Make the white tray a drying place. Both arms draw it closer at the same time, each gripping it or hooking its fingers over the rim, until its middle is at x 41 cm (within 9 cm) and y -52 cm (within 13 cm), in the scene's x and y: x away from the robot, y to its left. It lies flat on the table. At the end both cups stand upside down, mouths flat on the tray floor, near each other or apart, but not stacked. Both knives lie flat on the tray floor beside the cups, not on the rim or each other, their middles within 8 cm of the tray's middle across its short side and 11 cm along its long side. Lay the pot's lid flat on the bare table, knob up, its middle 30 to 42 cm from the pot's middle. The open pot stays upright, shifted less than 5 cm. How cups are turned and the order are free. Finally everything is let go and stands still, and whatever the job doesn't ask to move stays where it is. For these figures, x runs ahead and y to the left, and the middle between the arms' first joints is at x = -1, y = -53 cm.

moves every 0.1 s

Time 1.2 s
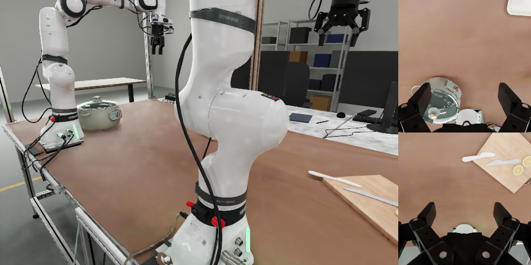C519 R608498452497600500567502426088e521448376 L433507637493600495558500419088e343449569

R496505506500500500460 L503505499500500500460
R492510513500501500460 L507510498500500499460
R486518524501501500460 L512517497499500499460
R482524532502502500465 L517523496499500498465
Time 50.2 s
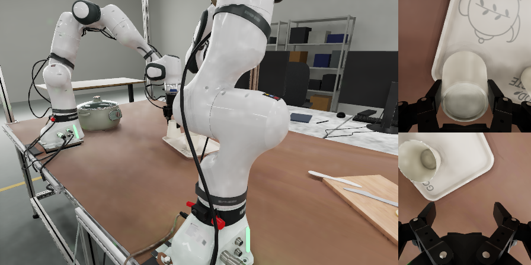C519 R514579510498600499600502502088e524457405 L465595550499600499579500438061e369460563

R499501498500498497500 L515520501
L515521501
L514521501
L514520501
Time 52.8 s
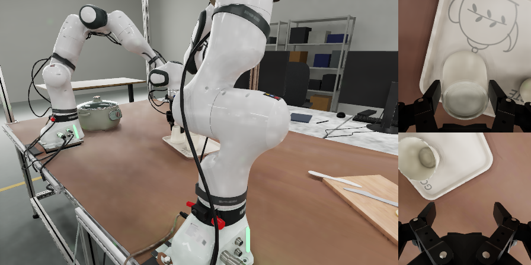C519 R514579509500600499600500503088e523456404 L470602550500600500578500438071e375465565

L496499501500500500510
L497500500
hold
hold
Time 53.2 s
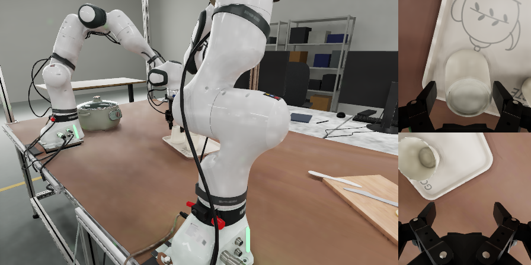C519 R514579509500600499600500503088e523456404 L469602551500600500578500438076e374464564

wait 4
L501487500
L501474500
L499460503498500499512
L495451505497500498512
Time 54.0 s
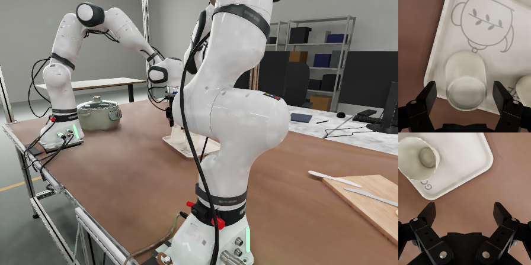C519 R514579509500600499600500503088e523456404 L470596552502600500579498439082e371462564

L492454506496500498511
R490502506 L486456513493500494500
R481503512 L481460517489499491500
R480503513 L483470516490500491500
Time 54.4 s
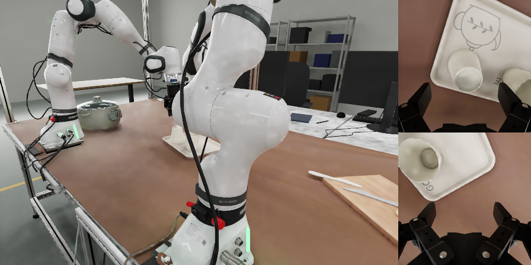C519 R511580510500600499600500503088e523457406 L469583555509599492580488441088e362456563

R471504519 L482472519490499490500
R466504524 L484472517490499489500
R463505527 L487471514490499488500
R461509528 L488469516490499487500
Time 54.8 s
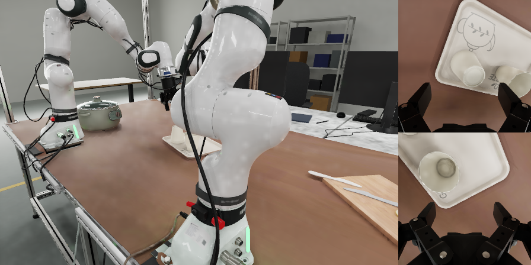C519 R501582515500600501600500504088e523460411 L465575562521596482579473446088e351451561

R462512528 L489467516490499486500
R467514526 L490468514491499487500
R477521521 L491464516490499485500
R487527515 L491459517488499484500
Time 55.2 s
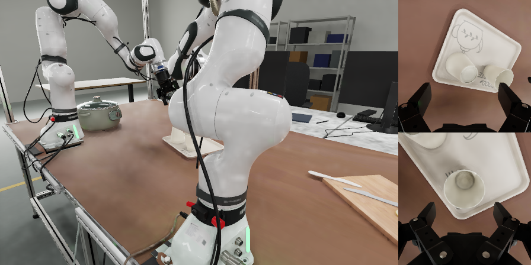C519 R490586521499600501600501504088e523465418 L463567568535590473576456452088e343448557

R496522510 L493467511490500488500
R501514507 L493463512489500487500
R503504507 L496459511487499485500
R503498506 L498454512484499482500
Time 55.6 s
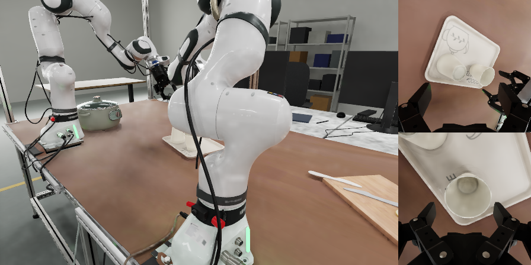C519 R489592522499600499600502503088e524468423 L461558574548581465571441461088e337446553

R503496505 L497452513484499481500
R502497504 L499461508488500485500
R502498503 L501464505490500486500
R502498501 L503467501490500487500
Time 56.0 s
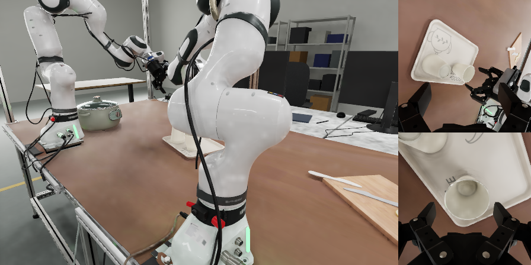C519 R490591524499600500600501503088e523469423 L460548580559569457563428471088e332446552

R502499499 L504468500490501487500
R502499498 L504471501491501488500
R502499498 L504474501493501489500
L504476500494501490500
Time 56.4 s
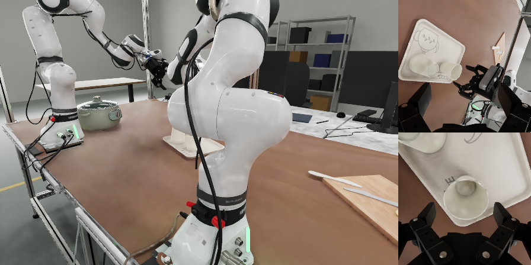C519 R490591523500600499600500503088e523469423 L460542582565560453557421477088e331446552

L504478499495501491500
L504479498495501492500
L503479498495501492500
L503479499495501492500
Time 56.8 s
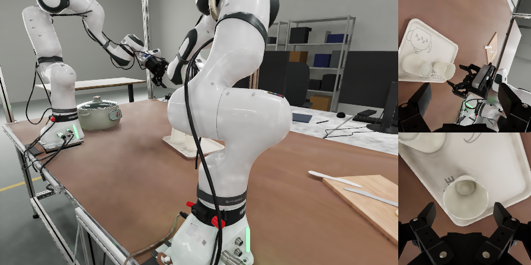C519 R490591523500600499600500503088e523469423 L460539582568555451553418481088e330445552

L503481498496501492500
L503484498497501493500
L503487496498501495500
L503488495499502495500
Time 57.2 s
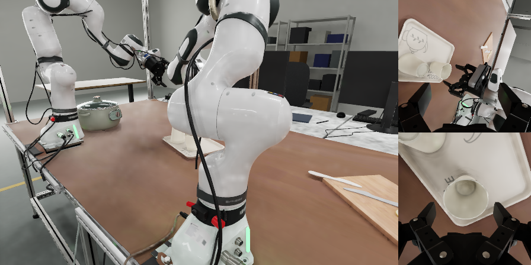C519 R490591523500600499600500503088e523469423 L460538583569553451552416483088e330445552

L503488495499502495500
L503488495499502495500
L503490497499501497500
L502493499
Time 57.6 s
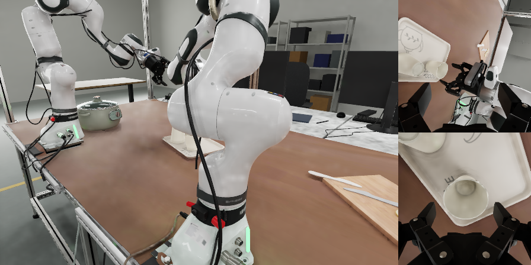C519 R490591523500600499600500503088e523469423 L460536582570550450549414483088e330445552

L501496500
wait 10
R499504499
R499508499
R499513499
R499518499
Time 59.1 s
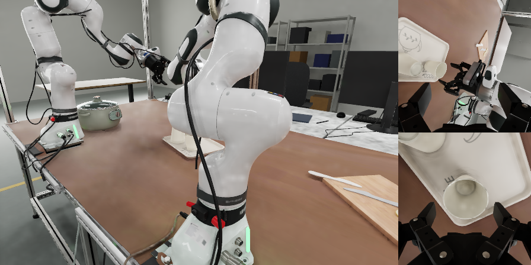C519 R490591523500600499600500503088e523469423 L460535582571550449548414483088e329445551

R499523500
R499526501
R498529504
R497530505
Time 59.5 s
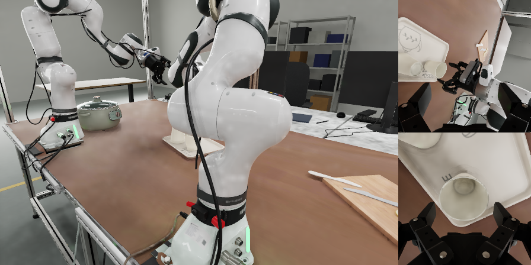C519 R491595522500600497600500503088e523470424 L460535582571550449548414483088e329445551

R496525506
R495520506
R496514506
R496511506
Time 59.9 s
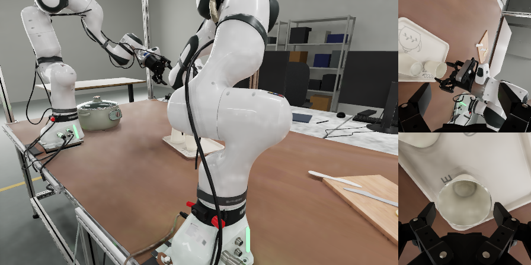C519 R491598521500600497600501504088e524471425 L460535582571550449548414483088e329445551

R497510507
R497510506
R497510505502501500460
R497508504501501500460
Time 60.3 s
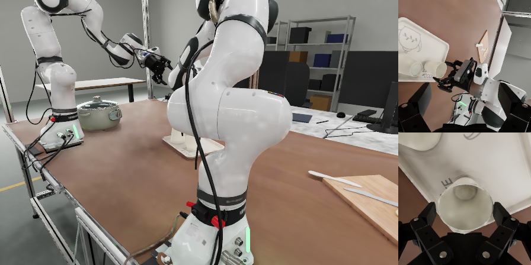C519 R490600523500600499600500504083e523472426 L460535582571549449548414483088e329445551

R498505502500501500460
R499503501500500500460
R499503501500500501460
R499503501500500501460
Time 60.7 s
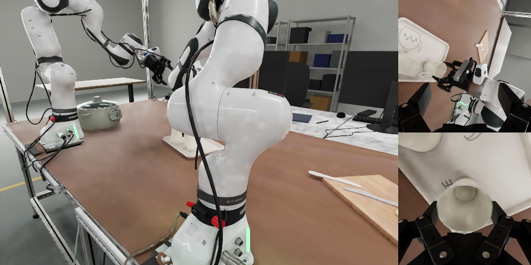C519 R490600523500600499600500504079e523472426 L460535582571549449548414483088e329445551

R499503501
R499503501
R499503501
R499503501
R499488501
R499474501
R500459504501500503490
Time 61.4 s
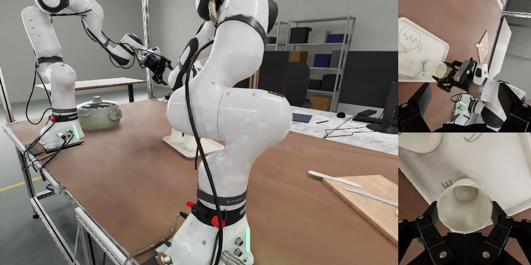C519 R490599524500600500600500504079e523472426 L461535582571549449548414483088e330445552

R501446506501500506490
R503445502501500507490
R508443504502500512490
R510444507504499517490
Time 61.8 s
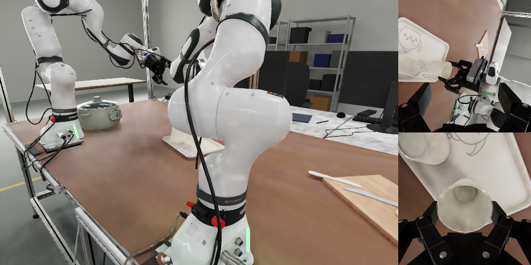C519 R490588529492600504600508502079e525469423 L461535582571549449548414483088e330445552

R509455504503499515490
R510454509505499518490 L501497501499500498500
R507453512507499520490 L503493502498499496500
R502459509506499517490 L503492502497499496500
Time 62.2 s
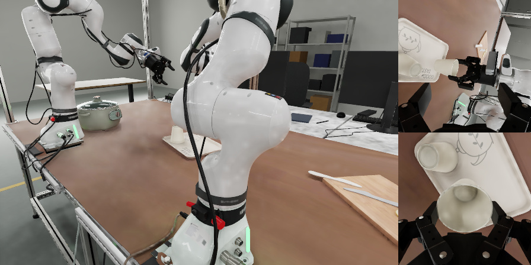C519 R494578534475596509597525501079e531467419 L461534583571549450548414484088e330445552

R504455511507499518490 L505487502496499494500
R503452513508499520490 L506484503494500492500
R500458510507499517490 L506486502495500493500
R502455513509499518490 L507485503495500491500
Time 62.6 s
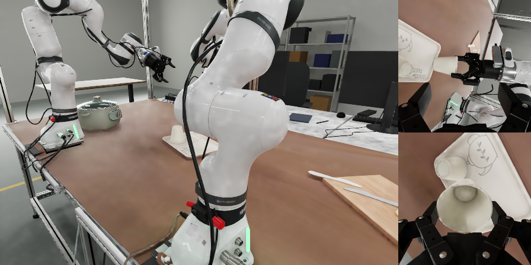C519 R496569538461591516592540501079e536467416 L462531583574543448545411490088e330445552

R501453516510500520490 L510483503495499490500
R498459514509499518490 L508486502496500491500
R500456516510499519490 L510485501495500491500
R500453519511499522490 L512483500495500490500
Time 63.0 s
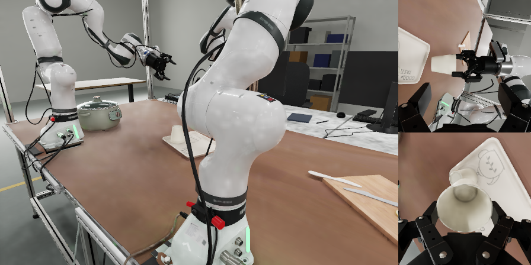C519 R498560542448582523585553503079e541467414 L464526584577535447539408495088e330445553

R498459516510499519490 L511486500496500492500
R500455518511499520490 L512485499495499491500
R500451519513499522490 L514483498495499490500
R497455515512499519490 L512486498496500491500
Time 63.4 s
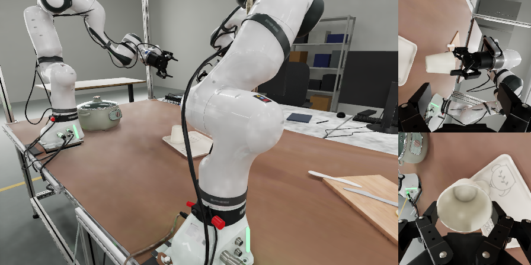C519 R500551548436570531575566506079e547470413 L467522584580527447533406501088e331446555

R499451517513500520490 L514486497496500491500
R500447518514500521490 L517484496495499491500
R498453515513499518490 L515486496496499492500
R500449516514499519490 L518486493496499491500
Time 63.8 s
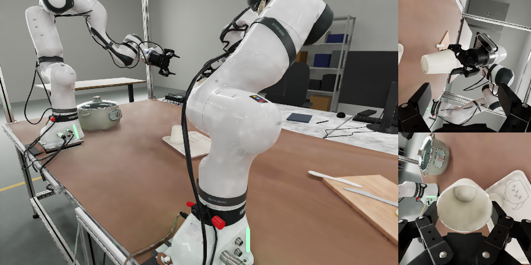C519 R502542553427556538564576511079e554474412 L471518584582519447527404507088e333446556

R501445517516500521490 L521484490495499490500
R499451513514500518490 L518487490496500492500
R502447514516500519490 L520487489496500492500
R502443515517500520490 L521486489496499492500
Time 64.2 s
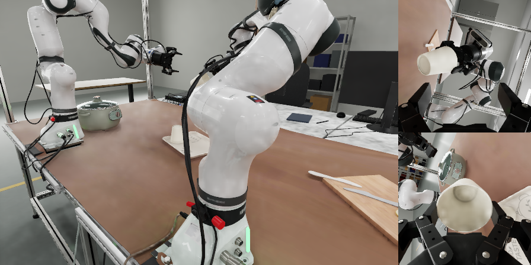C519 R503533557420540545552583519079e560479412 L475513582584511447521403513088e334446557

R501448512515500517490 L519488490497499492500
R502447512516500517490 L517490489498500493500
R502449510515500516490 L515492490498500494500
R501449509515500515490 L513492492499500494500
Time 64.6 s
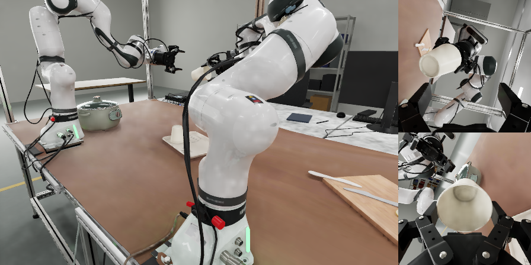C519 R505525562416525549541587527079e565485413 L480510580585505447516403516088e336446558

R501453507514500514490 L512493492499500495500
R501456505513500512490 L510495493499500495500
R501459503512500511490 L509496493500499496500
R501461502511500509490 L507497494500499496500
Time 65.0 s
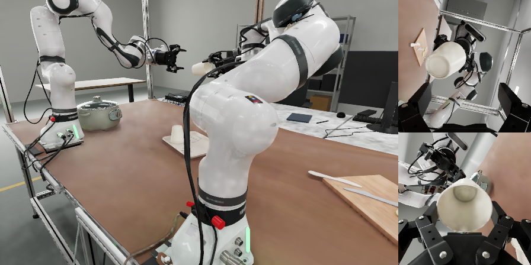C519 R506520564415514551534588532079e568489414 L481509580585503447514403518088e337447559

R501462500510500508490 L507497494500500496500
R501462500510500508490 L506497494501500496500
R501462499510500508490 L506497494501500496500
R500463499510500507490 L507497494500499496500
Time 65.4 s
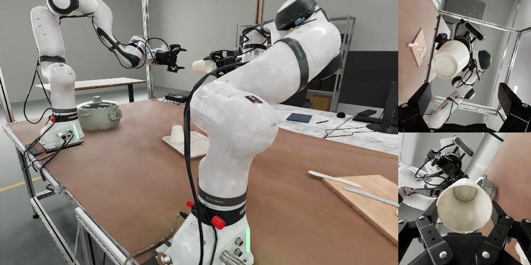C519 R506517566415508551530589535079e569492414 L482508579585502447513403519088e337447559

R500466497509500506490 L506498494500500497500
R499469496508500505490 L505499494
R499471496507500504490 L504499495
R499471495507500504490 L504499495
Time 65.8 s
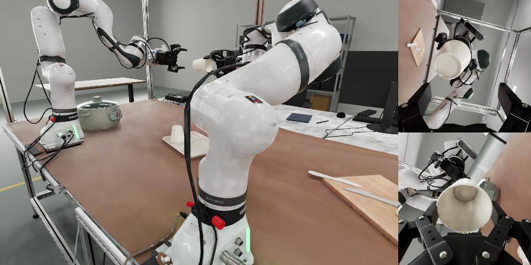C519 R506516566415506552528589537079e569493415 L483508579585501447513403519088e338447560

R499472495507500504490 L504499495
R499472495507500504490 L503499495
R500477495505499503490 L502500497
R500486495503499501490
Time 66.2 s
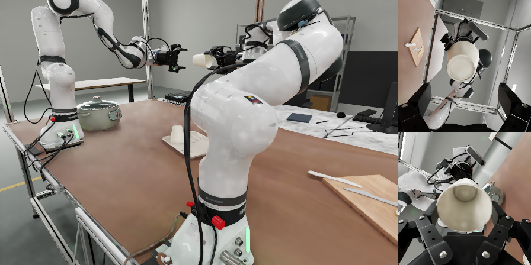C519 R506510566415501552526587541079e570492414 L483508578585500447511402519088e338447560

R499495495
R498500496
R497502497
R498503497
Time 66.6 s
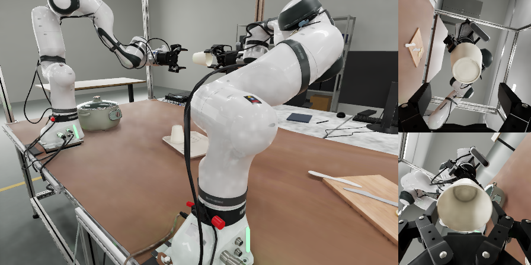C519 R506508565414499552525587542079e570492413 L484508578585500447511402518088e338447560

R498503498
R499503498
R500503499
R501502499
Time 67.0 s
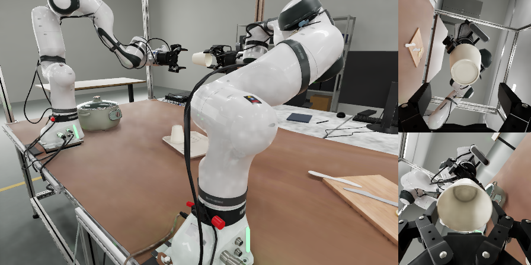C519 R506509565414500551525587542079e570492413 L484508578585499447511402519088e339447560

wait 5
L509499495
L518500489500499499500
L528500483
L535503479500499499500
L537505480
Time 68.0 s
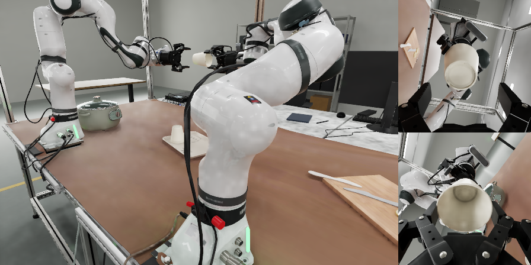C519 R506509565414500551525587542079e570492413 L489507573585497448509402520088e341448561

L536505482
L534505485
L532503486
L523503491
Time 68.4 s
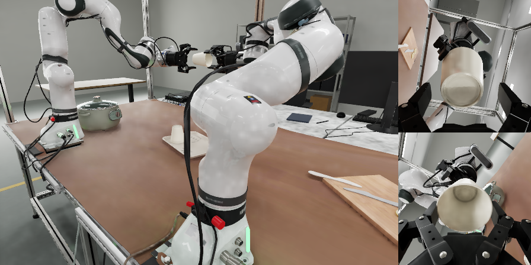C519 R506509565414501551526587542079e570492413 L498507568585496447508402520088e346449563

L515503495
L509503499
L505502500
L504502500
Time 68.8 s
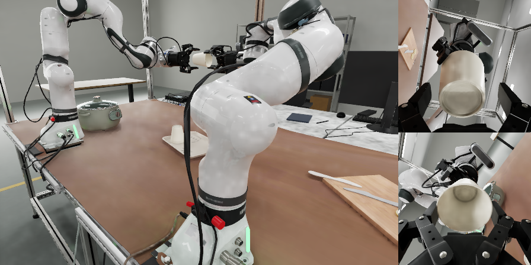C519 R506509565414501551526587542079e570492413 L500508568585497448508402520088e348450564

L503501499
L502501498501500501460
L501501499500500500460
L501501499500500500460
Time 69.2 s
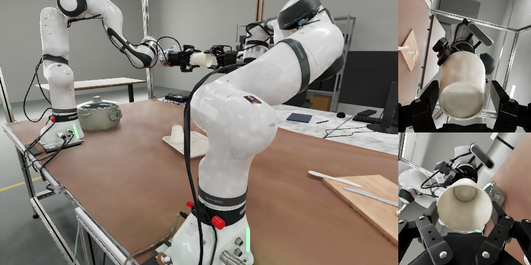C519 R506509565414500552526587542079e570492413 L501508568586498448509402519066e348450564

L500501500500500500460
L500499499500500500460
L500498499500500500460
L500498499500500500460
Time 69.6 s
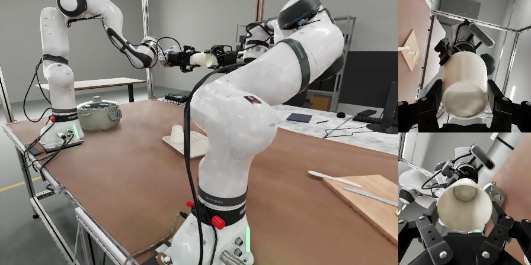C519 R507509565414500552526587542079e570492413 L501508568586498448509402519061e348450564

hold
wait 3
R498500500500500500514
R498500500500500500510
R498501500500500500510
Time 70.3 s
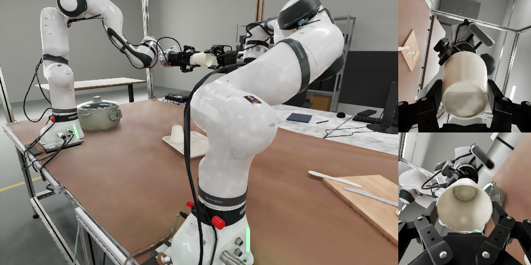C519 R506509565414500551526587542085e570492413 L501508567586498448509402519061e348450564

R499500500500500500507
R501499501 L499501502
R504499502 L498503503
R504499502 L498503503
R504499502 L498502503
R504499502 L498502502
R504499502 L498502502
